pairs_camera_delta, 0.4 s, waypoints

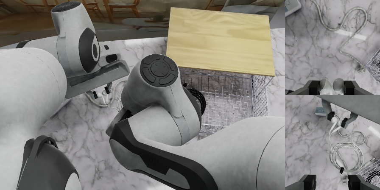R -30 42 757, -21 30 93, 57 -73 37, 42. L -124 -8 838, 18 69 70, 92 -38 13, 29. Camera 960, 0 -45 -89

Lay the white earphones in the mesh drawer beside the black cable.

R: position x=-29 y=+6 z=+57 rotation rx=+0.0 ry=+0.0 rz=+0.1 grip=+1 | L: position x=+0 y=+0 z=+0 rotation rx=+0.1 ry=+0.1 rz=+0.1 grip=-29
